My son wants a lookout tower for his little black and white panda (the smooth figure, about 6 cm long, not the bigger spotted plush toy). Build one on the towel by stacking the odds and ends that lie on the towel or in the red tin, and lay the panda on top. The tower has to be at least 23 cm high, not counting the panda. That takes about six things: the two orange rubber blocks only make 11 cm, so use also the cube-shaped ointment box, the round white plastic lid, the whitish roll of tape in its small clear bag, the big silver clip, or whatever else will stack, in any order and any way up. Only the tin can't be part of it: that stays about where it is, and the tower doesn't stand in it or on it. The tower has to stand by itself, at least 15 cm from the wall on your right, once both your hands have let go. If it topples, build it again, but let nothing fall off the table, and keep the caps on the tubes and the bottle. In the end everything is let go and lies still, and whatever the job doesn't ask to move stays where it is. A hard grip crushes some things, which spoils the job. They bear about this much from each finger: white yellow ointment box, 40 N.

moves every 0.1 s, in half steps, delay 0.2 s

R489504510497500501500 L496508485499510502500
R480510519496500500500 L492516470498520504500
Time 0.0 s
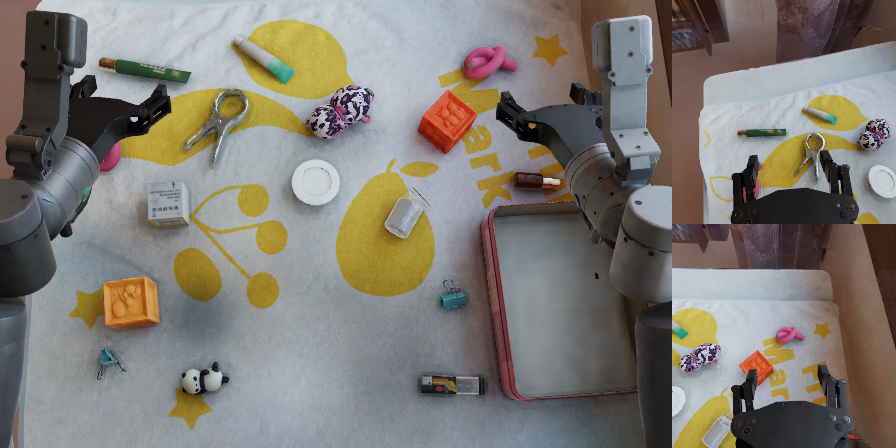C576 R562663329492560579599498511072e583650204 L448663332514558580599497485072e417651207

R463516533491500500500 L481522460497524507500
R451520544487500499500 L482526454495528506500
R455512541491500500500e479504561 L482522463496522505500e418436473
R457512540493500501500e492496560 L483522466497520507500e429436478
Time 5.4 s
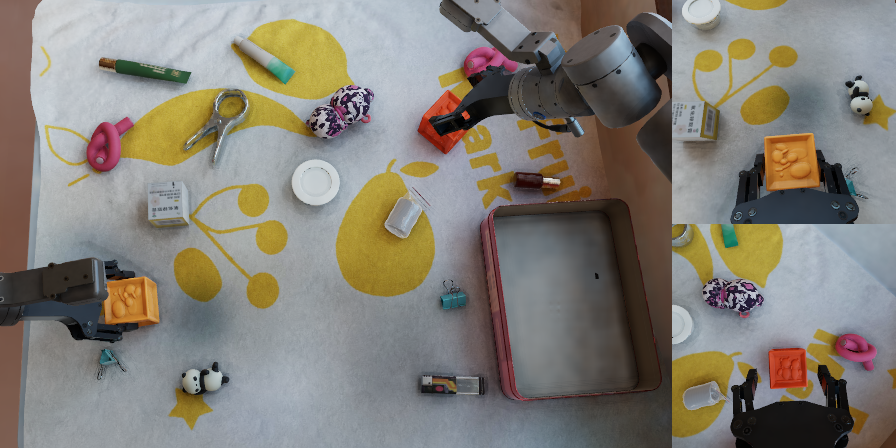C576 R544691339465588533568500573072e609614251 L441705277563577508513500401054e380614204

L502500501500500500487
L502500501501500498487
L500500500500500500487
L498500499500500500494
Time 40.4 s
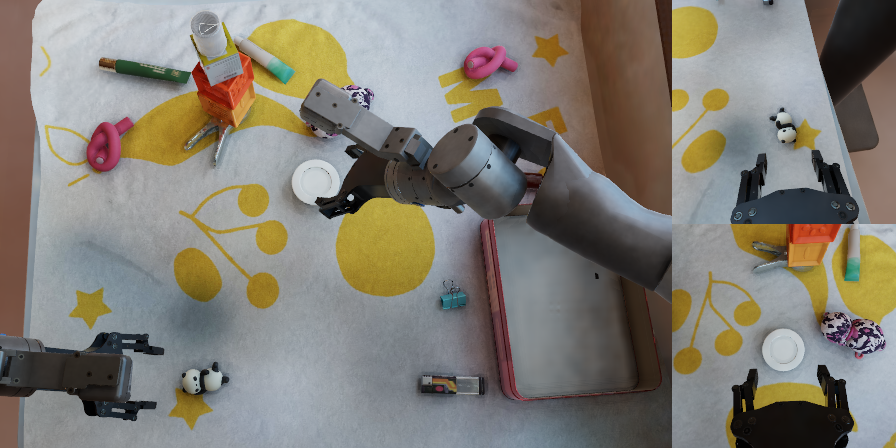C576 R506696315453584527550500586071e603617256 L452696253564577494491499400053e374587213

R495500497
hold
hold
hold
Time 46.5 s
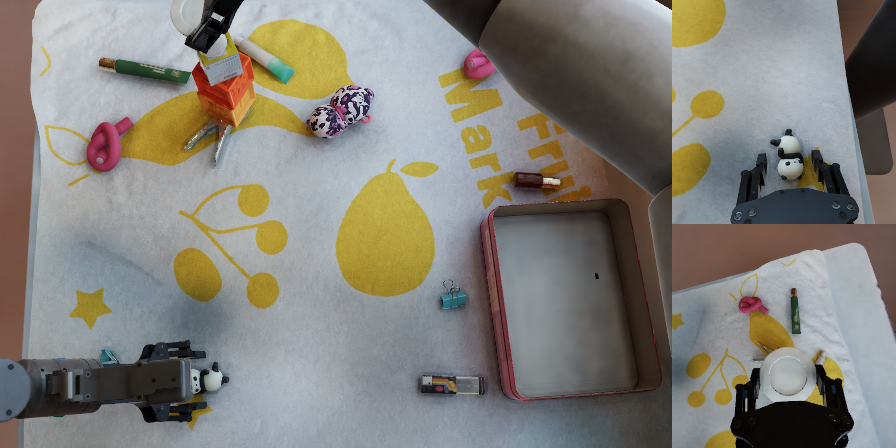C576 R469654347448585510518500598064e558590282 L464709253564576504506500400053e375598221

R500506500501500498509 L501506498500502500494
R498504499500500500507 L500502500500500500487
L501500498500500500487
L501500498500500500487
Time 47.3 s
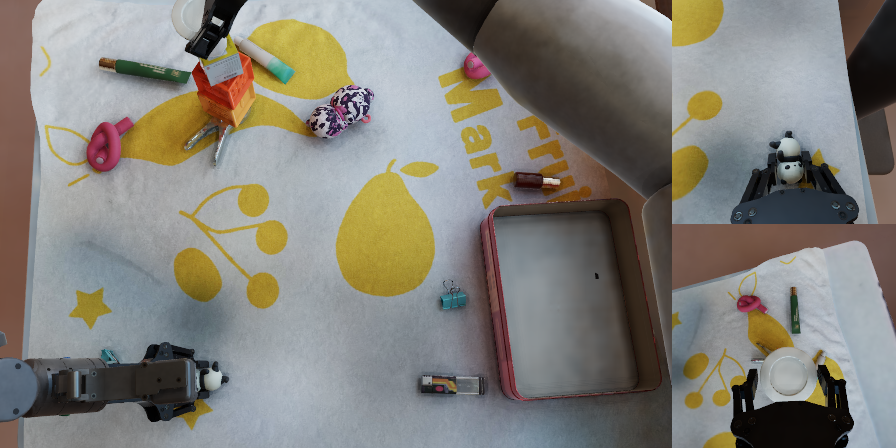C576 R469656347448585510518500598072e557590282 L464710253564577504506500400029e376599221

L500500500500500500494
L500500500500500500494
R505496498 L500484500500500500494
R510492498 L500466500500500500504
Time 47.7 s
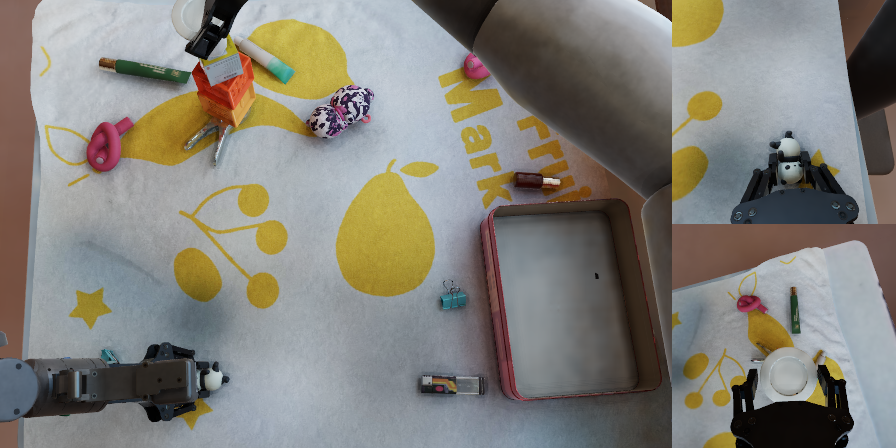C576 R469656347448585510518500598072e558590282 L464710253564577504506500400027e375598221

R516488499 L496450522500496500500
R520486500 L495442540
R518488499 L494446546502496501500
R518488499 L495454553502494501500
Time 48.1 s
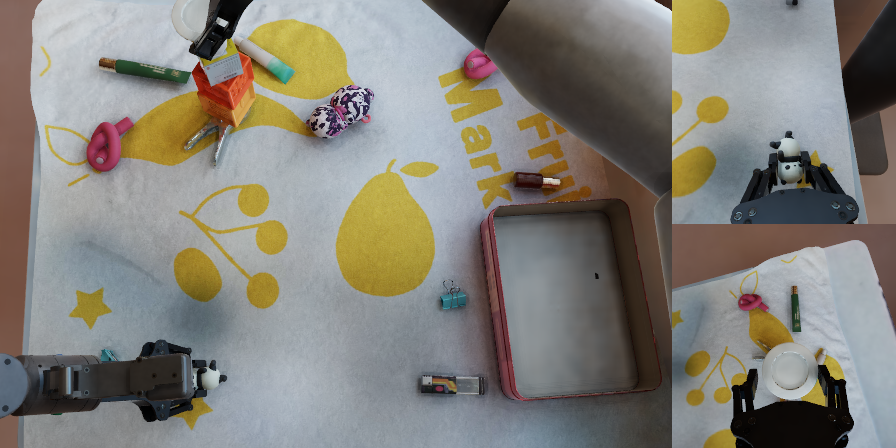C576 R471655346448585510518500598072e560590282 L464703254564577503507498400027e375595219

R519486498 L494458561503494499500
R519484498 L490458568504494500500
R512490499 L491474549
R516490499 L491472549
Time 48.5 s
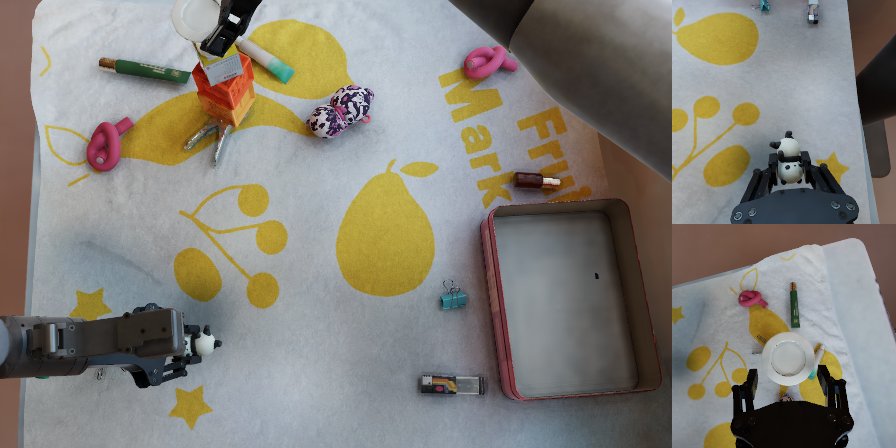C576 R474653346448585510518500598072e564589282 L464694265564576506511498401027e374592218

R526486497 L492466556500496500500
R530484496 L491460571502492501500
R520488496 L493472548
R521500497 L495472548504496500500
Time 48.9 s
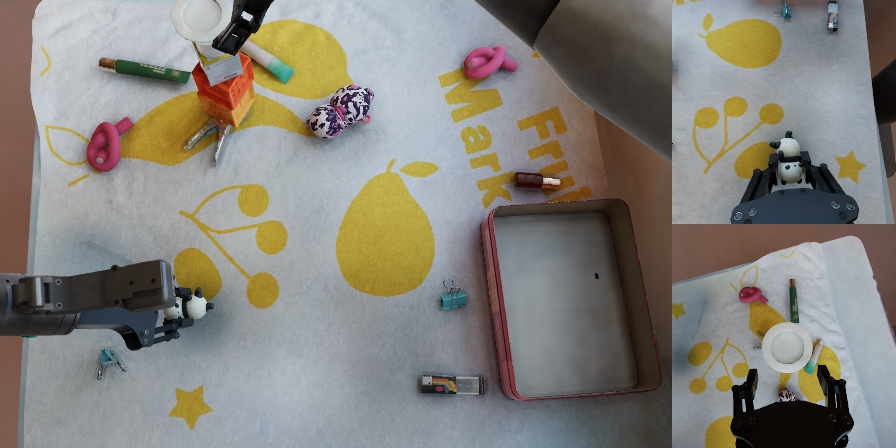C576 R477651345448585510518500598072e568588282 L462688275564577508514498401027e374592219

R529510496 L494466557
R536516494 L492458569502496501500
R524512496 L494470550
R520520496 L495470548503496499500
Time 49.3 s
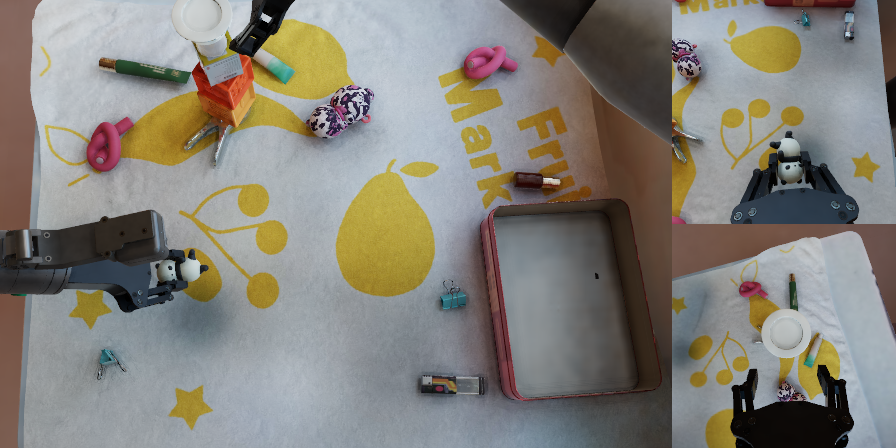C576 R482651344448585510518500598072e572588281 L461681285563577509516499401027e375593222

R521528497 L492466556501494498500
R529534496 L490458568503494499500
R519522498 L494472546
R517522497 L496470547502496501500
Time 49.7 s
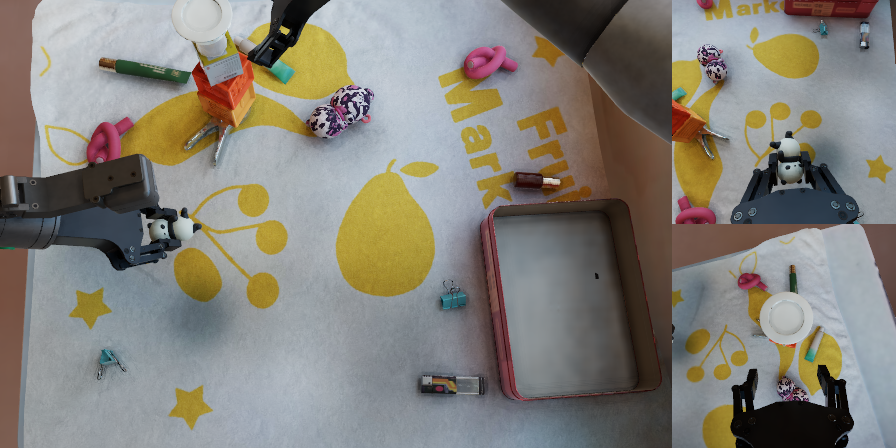C576 R486655344448585510518500598072e576590280 L460675295563577511519499402027e375595225

R521526497 L494464557500494500500
R529534496 L494456570503494499500
R519522498 L494470546
R517522497 L494470546502496501500
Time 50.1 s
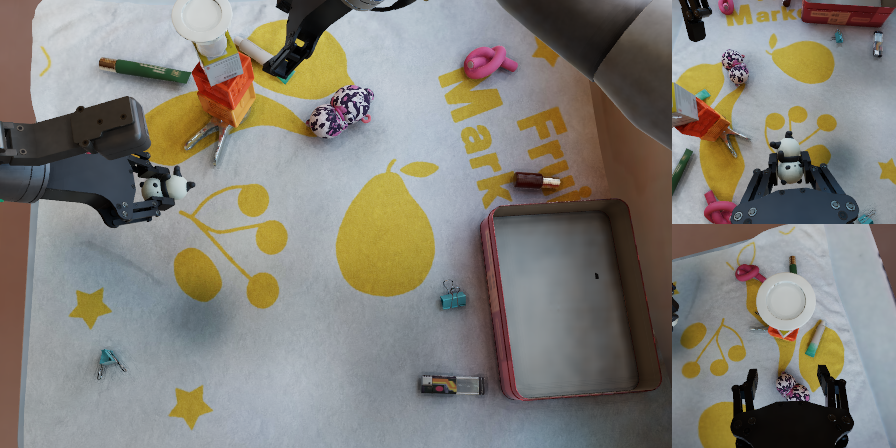C576 R490661343448585510518500598072e579593279 L458668307563577513523499403027e377596231

R521526497 L492464556502494501500
R529534496 L494456570503494499500
R520524496 L494470546
R517520497 L494470546503496499500
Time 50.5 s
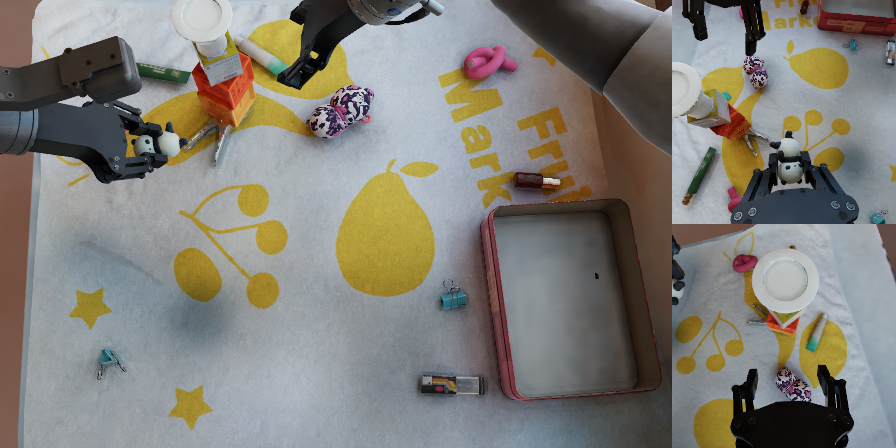C576 R493665342448585510518500598072e581594278 L458663315562577515525499403027e379597235

R519522498 L492464556502494501500e516512532
R524528496 L493454567502494501500e520512538
R517520497e510518492 L497468545
R512514497e507516494 L496472542503496499500
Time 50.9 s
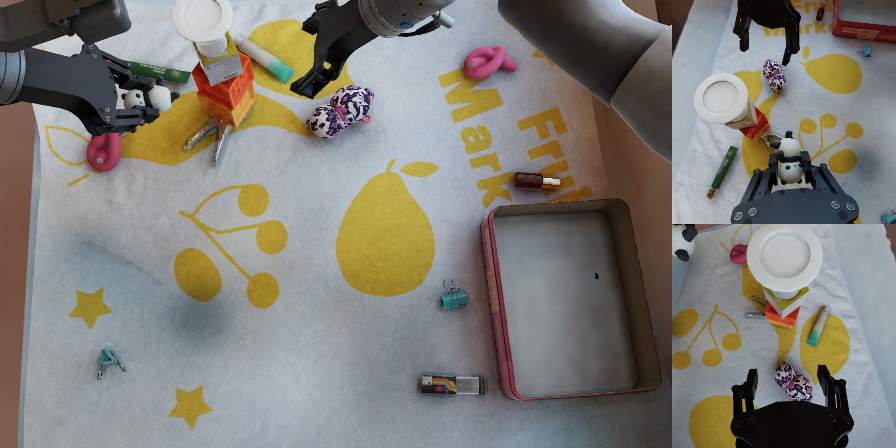C576 R497670342448585510518500598072e583597277 L456655327561577517528499404027e382599242

R508512497 L493474543501494498500
R512512499 L496472542
R512510499 L496476533
R512508499 L496480527502496501500
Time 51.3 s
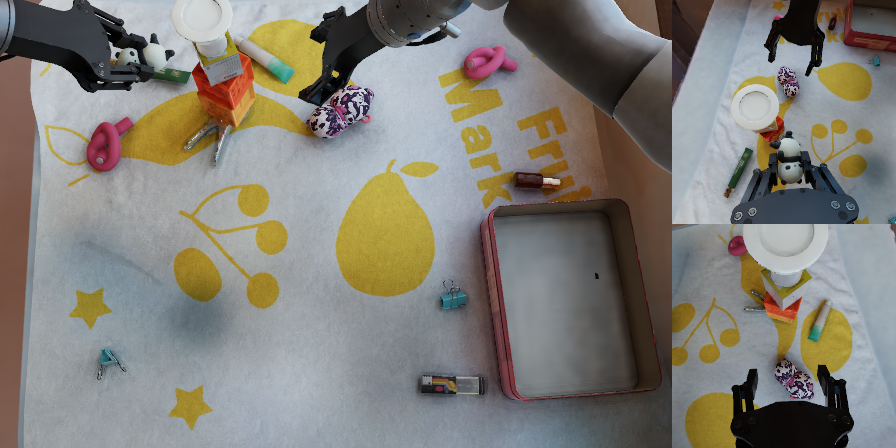C576 R498672341448585510518500598072e585599276 L456651333561577519530499405027e384599247

R507506499 L496488518
R506506501 L497490516
R506506501 L497490516
R507506499 L498490514
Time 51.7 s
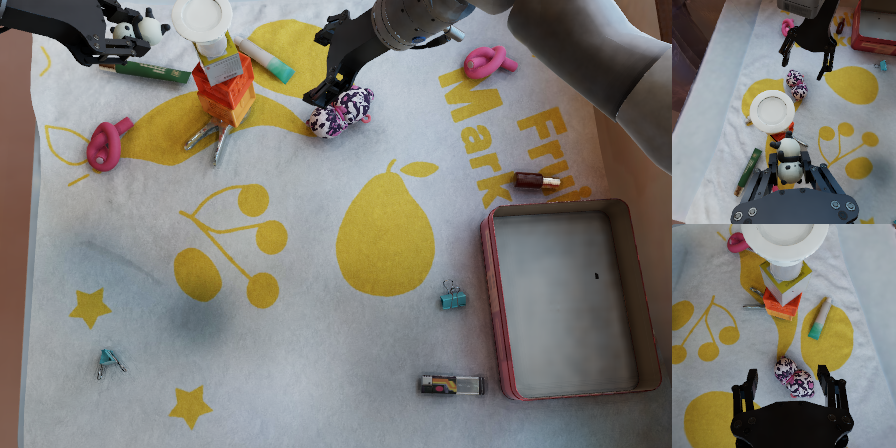C576 R499673341448585510518500598072e585599275 L455648338561577521532500405027e386599250

R507506499 L498490514
R507506499 L498490514e502484510
R506504501 L499490513500498500500e503482508
R506504501 L496494509
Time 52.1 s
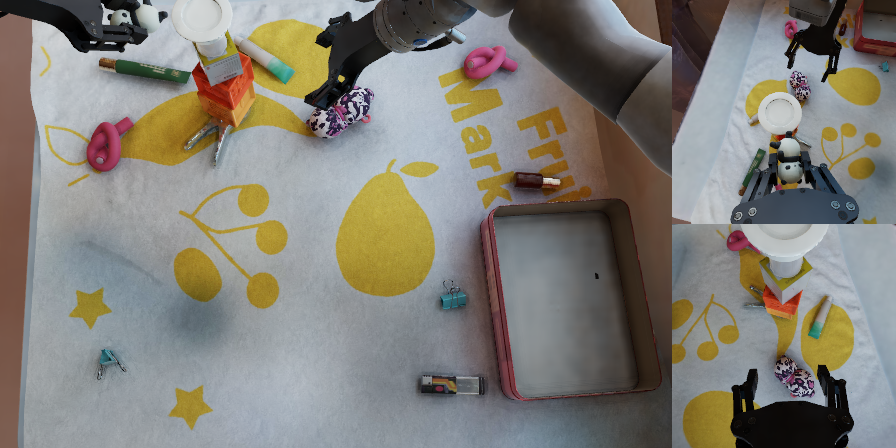C576 R500674341448585510518500598072e585600275 L455646341561577520532500405027e387598252

R506502501 L498496504
R504502500
R504502500
R504502500
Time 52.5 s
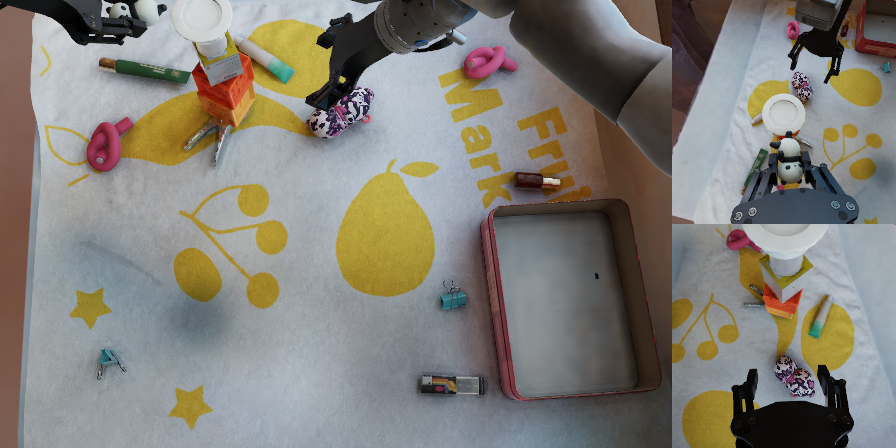C576 R500675341448585510518500598072e586600275 L455646342560577521533500406027e388596253

hold
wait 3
L515500507
L530502512
L550502516
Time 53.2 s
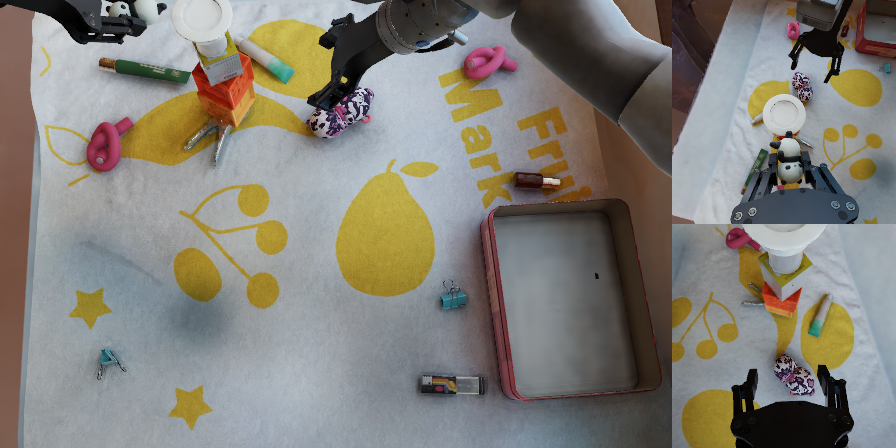C576 R501675341448585510518500598072e586600275 L455645342560577521534500406027e389596254

L552502520
L550500516
L527500508
L521506507
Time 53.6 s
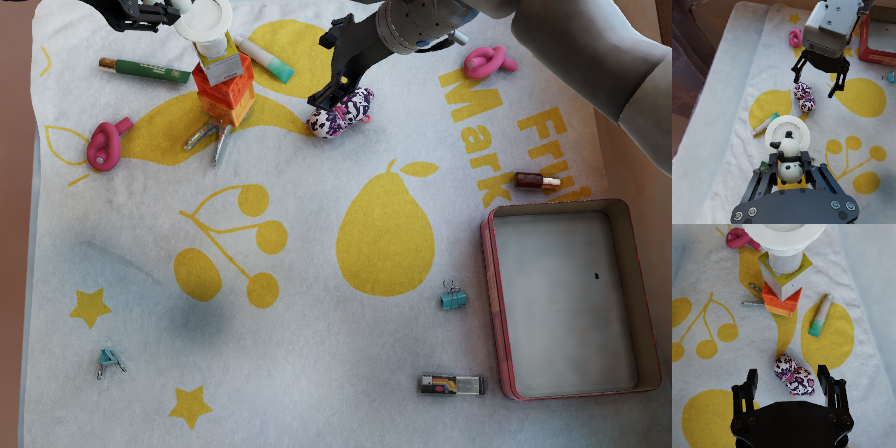C576 R501675341448585510518500598072e586600275 L465646346560577521533500406027e392597259

L520510509
L523512506
L517512506
L510514502
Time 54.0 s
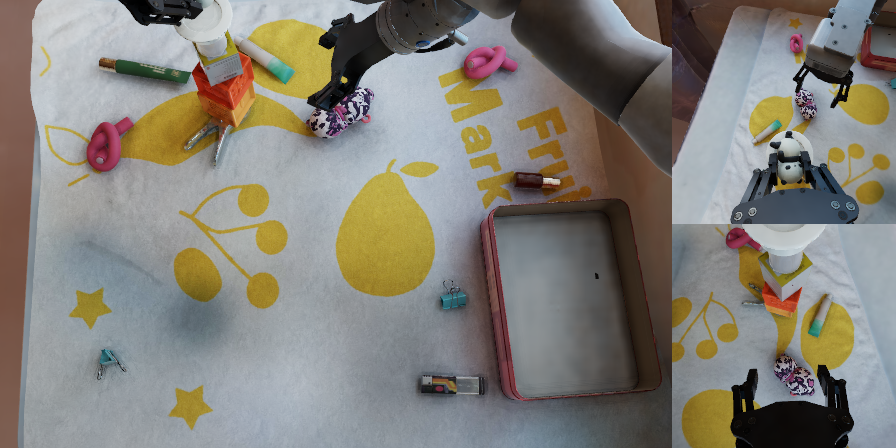C576 R501675341448585510518500598072e586600275 L469647348561577521533500406027e395598261

L504516500
L501516498
L503516499
L503512499
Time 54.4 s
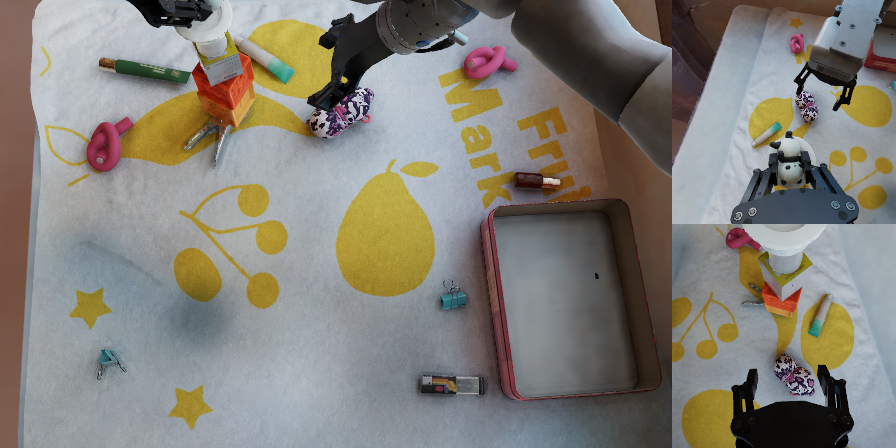C576 R501675341448585510518500598072e586600275 L470649348561577521533500406027e396599262

L501508498500500500526
L501506498500500500526
L501504498500502500517
hold
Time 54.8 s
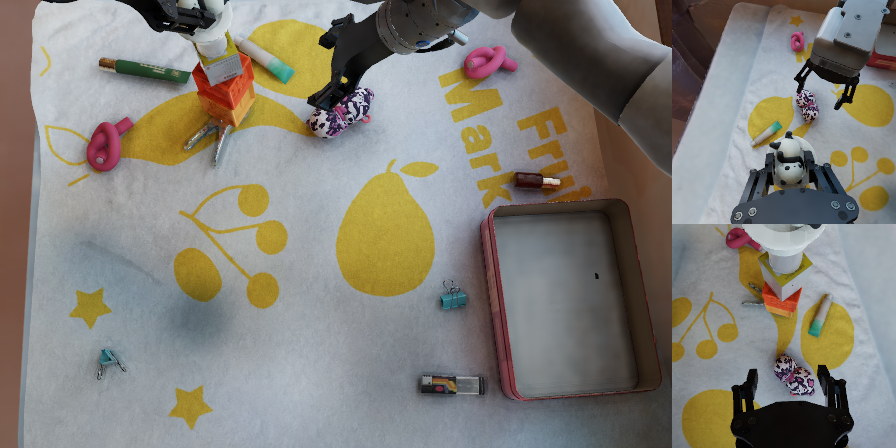C576 R501675341448585510518500598072e586600275 L470651348560577521534500406050e396600262

hold
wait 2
L491492496
L482484492
L465474490
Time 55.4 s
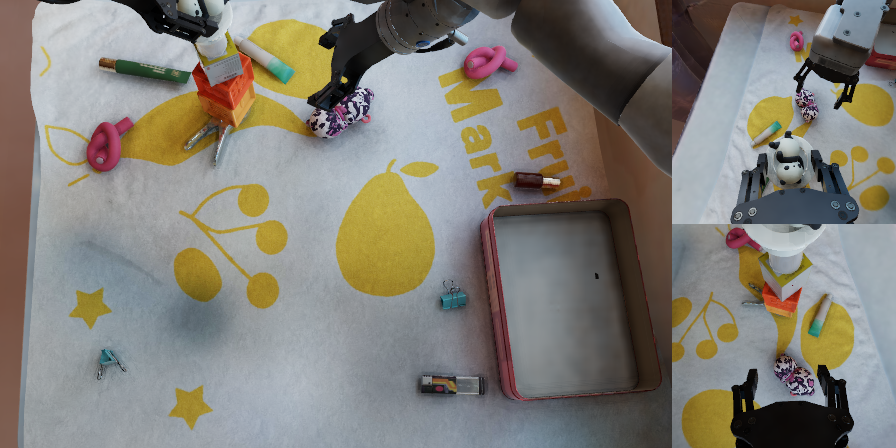C576 R501675341448585510518500598072e586600275 L470651348561577520533499405052e395599261

L458468487
L461466469
L469470448
L481480456
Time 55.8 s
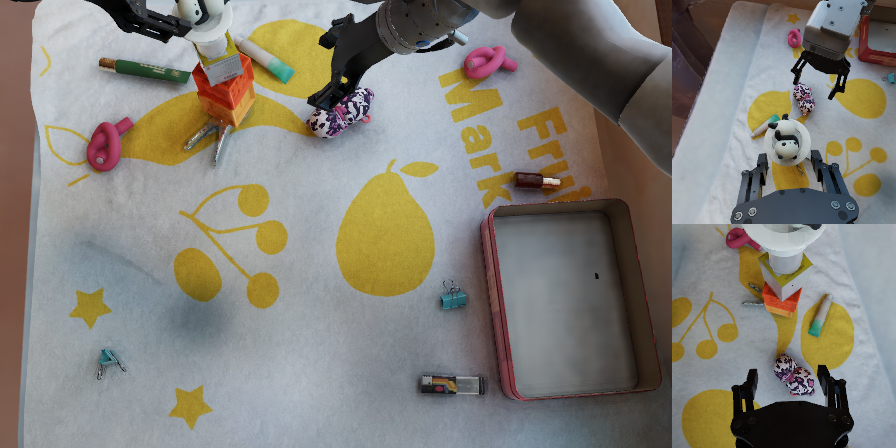C576 R501675341448585510518500598072e586600275 L463646345561577520533499406052e392598258

L497494450
L512500435
L511504433
L511504443
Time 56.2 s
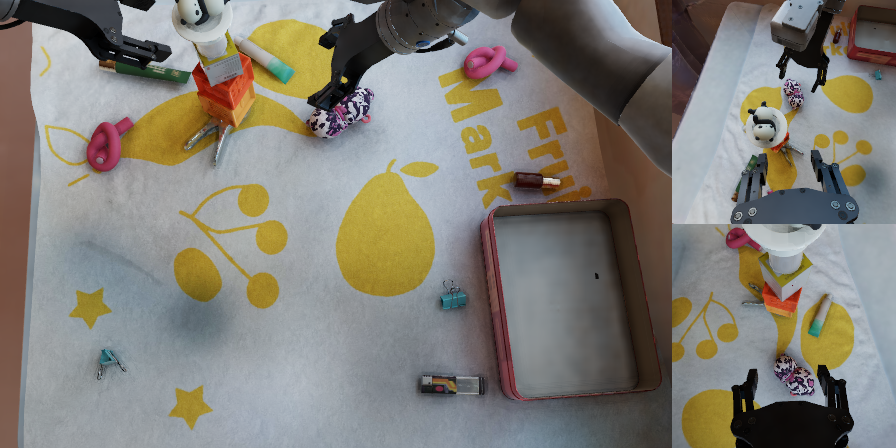C576 R501675341448585510518500598072e586600275 L461643333561577521533500406052e385596249

L508502455
L506502463
L505502471
L505500476
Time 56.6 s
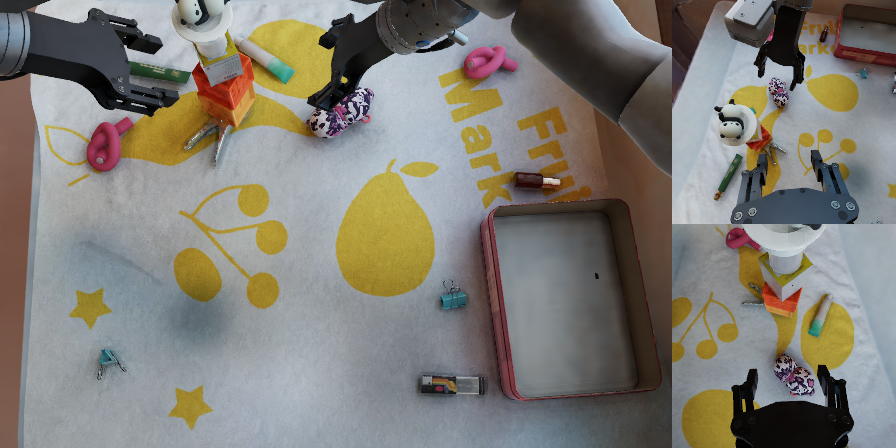C576 R501675341448585510518500598072e586600275 L463643323561577521533500406052e381596242

L503500484
L501500487
L500500485
L500500485
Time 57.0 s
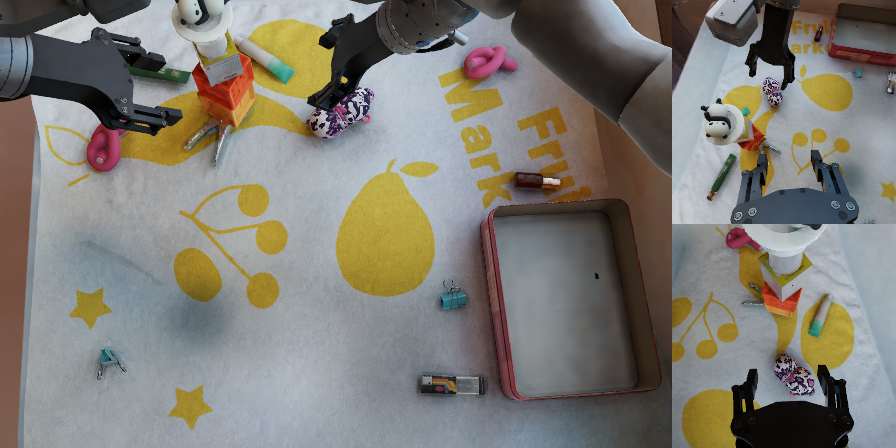C576 R501675341448585510518500598072e586600275 L464644319561577521533500405052e380595239

L502500486
L502500486
L500500491
hold
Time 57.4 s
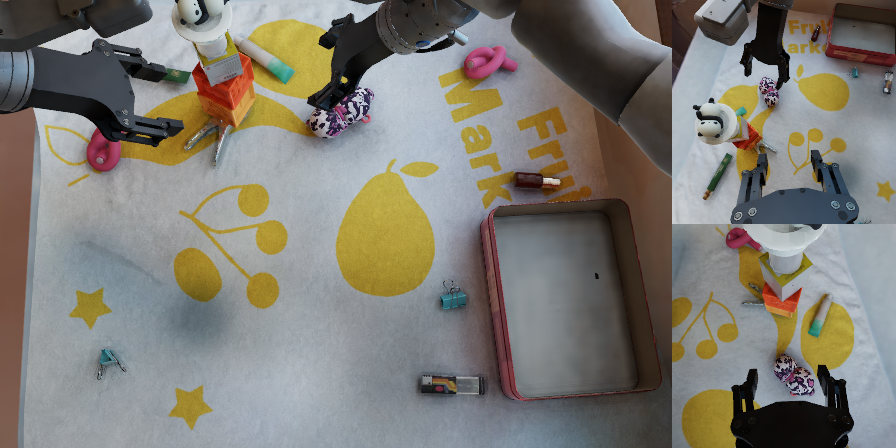C576 R501675341448585510518500598072e586600275 L465644317561577521533500405052e379595238

hold
hold
hold
hold
